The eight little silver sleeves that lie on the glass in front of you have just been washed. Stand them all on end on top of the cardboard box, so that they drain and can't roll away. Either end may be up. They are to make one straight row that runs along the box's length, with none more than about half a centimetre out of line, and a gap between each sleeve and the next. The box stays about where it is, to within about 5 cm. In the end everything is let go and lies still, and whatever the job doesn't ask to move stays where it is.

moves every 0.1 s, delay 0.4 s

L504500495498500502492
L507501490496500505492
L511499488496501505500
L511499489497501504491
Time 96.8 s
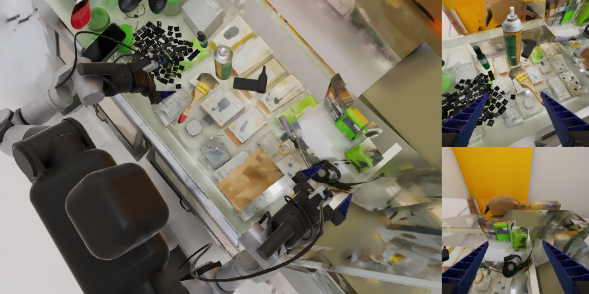C579 R576772280574524563565499424104e489797207 L459808369575560526532501405104e353780320

L510500489498500504492
L510501488498500504500
L511500487498501503500
L510500488498500503500
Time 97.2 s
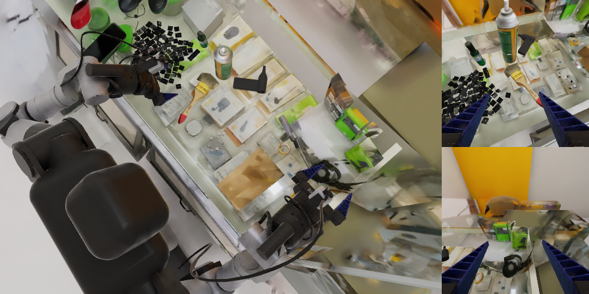C579 R576772280574524563565499424104e489797207 L461809366572566524533498405096e355780325

L508500490498500503500
L509501490498500503491
L509502490498500504491
L510501488498500504495
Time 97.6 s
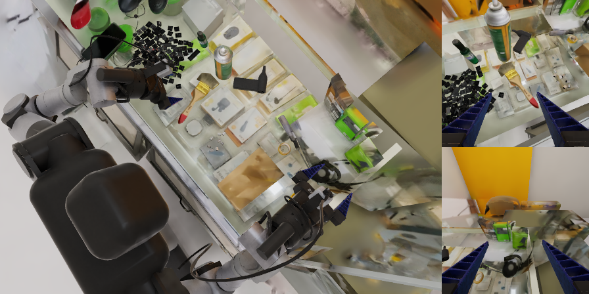C579 R576772280574524563565499424104e489797207 L465810361567571521533497406089e361782331

L510501489498500503500
L511501488497500503500
L508501491498500503500
L508501491499500503492
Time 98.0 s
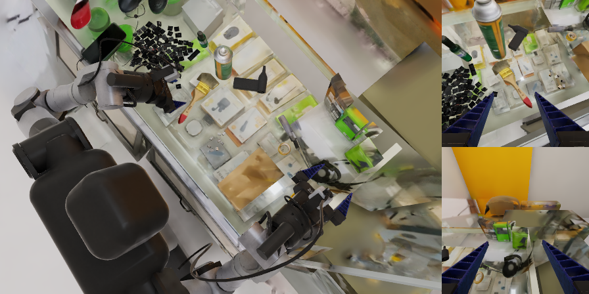C579 R576772280574524563565499424104e489797207 L468811356562576520535496406080e368783336

L508503490498499504492
L510503489498499504500e517493517
L510503489498499503500e516490519
L509503489498500504500
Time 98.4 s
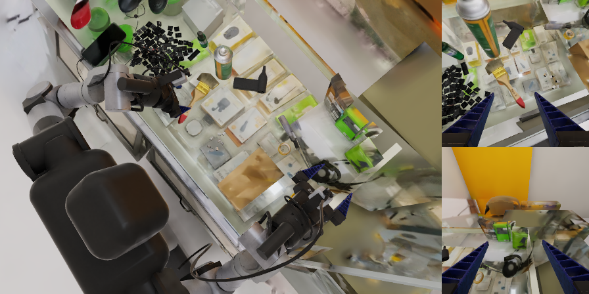C579 R576772280574524563565499424104e489797207 L471811352559579517535494407078e375784341

L507502491498499503500
L509502491498499503491
L509504490498499504491e517487517
L510503489498499504500e517483520
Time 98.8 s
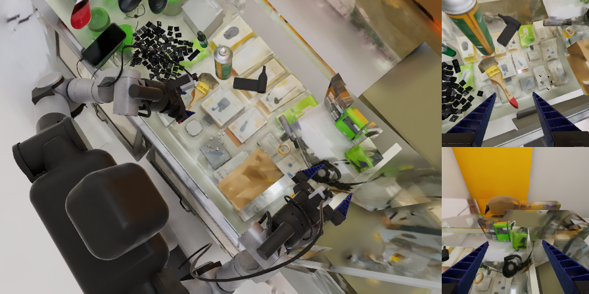C579 R576772280574524563565499424104e489797207 L475813348555582516537493408073e381782346

L508504490498499504500
L508504489498499504500
L506503492498499503500e513488511
L507503493498499503492e513483514
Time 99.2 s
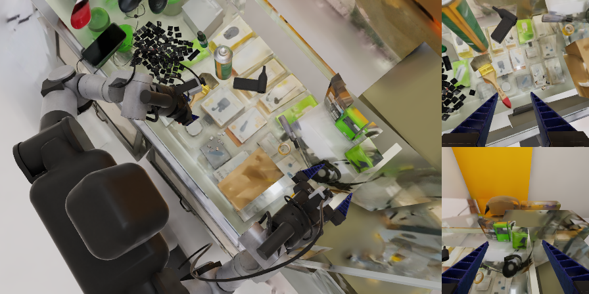C579 R576772280574524563565499424104e489797207 L478814344550586514540492409064e389780350

L507504493498498505492
L508505490497498505500
L508504490497498505500e522490507
L508505490497497506491e523485509
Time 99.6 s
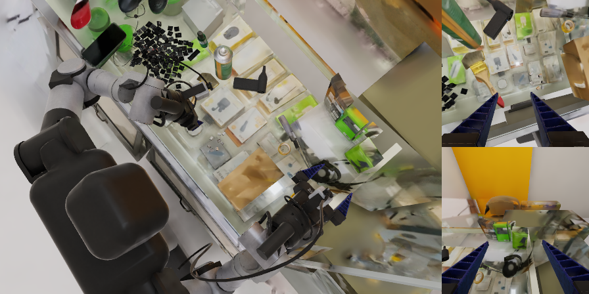C579 R576772280574524563565499424104e489797207 L481816339544589512542491410062e398777354

L509505492497496506491
L507506491497496507500
L506506492497496507492e522489503
L506505493496496507492e520484506
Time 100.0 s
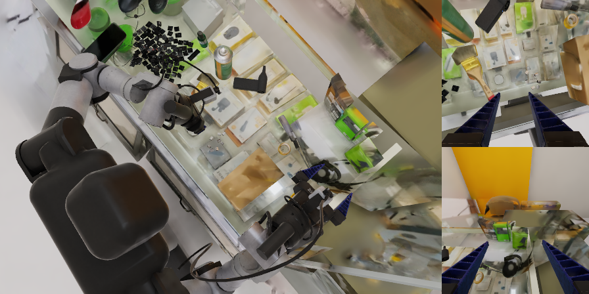C579 R576772280574524563565499424104e489797207 L483818335537592510546491412057e405774356

L506504496497496506500
L506504495497495506491
L504505495496495506491e515488502
L504504496496495506495e513483505
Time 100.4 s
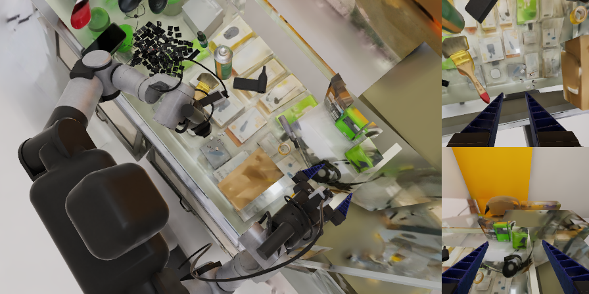C579 R576772280574524563565499424104e489797207 L486821331526596507552492415043e416770357

L502502501499497503500
L502502499499497503492
L501504497497496505492e510488502
L502504497497496505500e512484503
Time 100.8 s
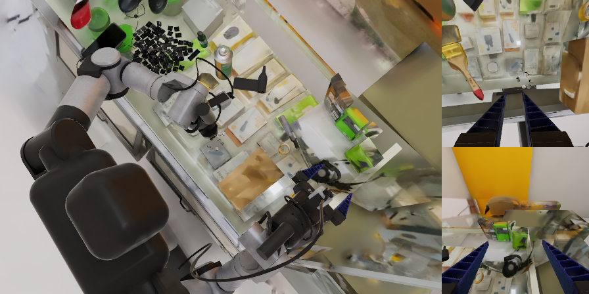C579 R576772280574524563565499424104e489797207 L488823329517599503559492420033e422767357

L502502502499497504500
L502502499498496504491
L502503497497495505491
L501503498496495505500e510487501
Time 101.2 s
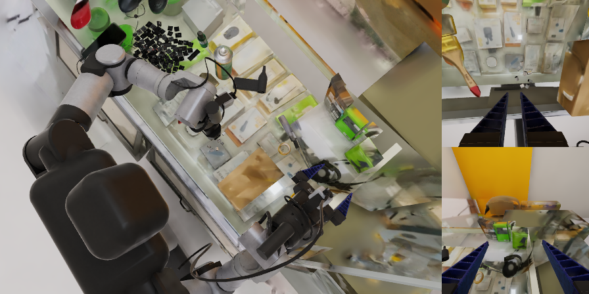C579 R576772280574524563565499424104e489797207 L488824327512599500563493422025e426763357

L501502499498496503500e506483504
L501502503499495504500
L501503499496494506500
L501503499497495505500
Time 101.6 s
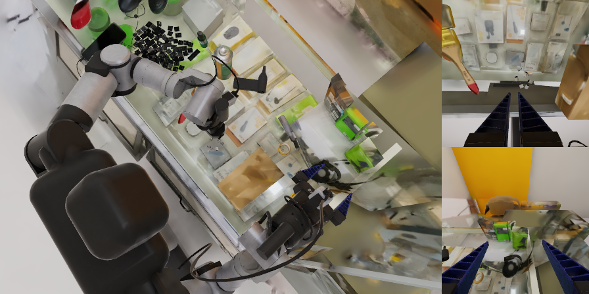C579 R576772280574524563565499424104e489797207 L489825327504600496568494427016e430761356

L501503499496494505500e509491498
L501503499495492507500e511490498
L501503504497492506500
L500503500497493505500
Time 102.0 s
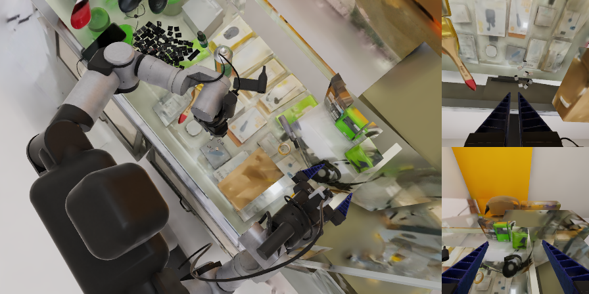C579 R576772280574524563565499424104e489797207 L489827327498600493573496432016e432758356

L500502500498496503500
hold
hold
hold
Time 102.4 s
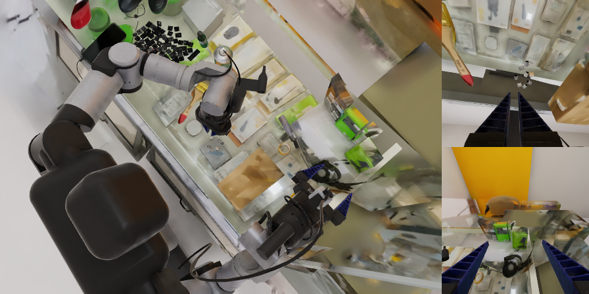C579 R576772280574524563565499424104e489797207 L489828326491599486580499440016e436755355

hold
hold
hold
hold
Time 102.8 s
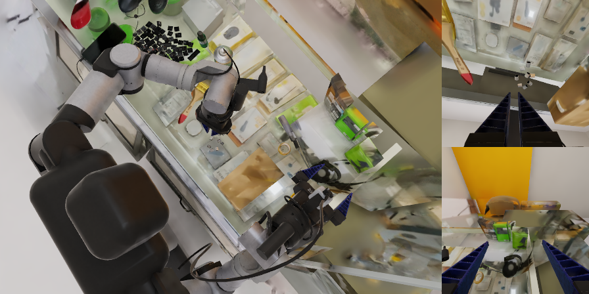C579 R576772280574524563565499424104e489797207 L489829326489598484582500443016e436756355

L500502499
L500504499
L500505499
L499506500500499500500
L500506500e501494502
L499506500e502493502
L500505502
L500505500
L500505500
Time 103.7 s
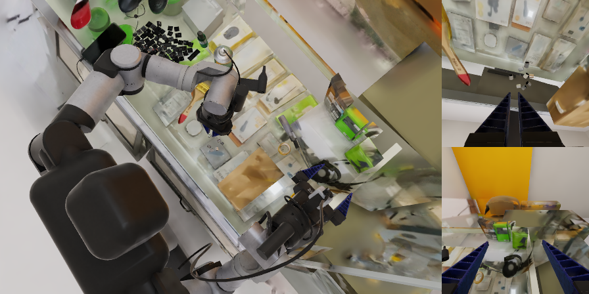C579 R576772280574524563565499424104e489797207 L490830325489598484582499443016e437756354

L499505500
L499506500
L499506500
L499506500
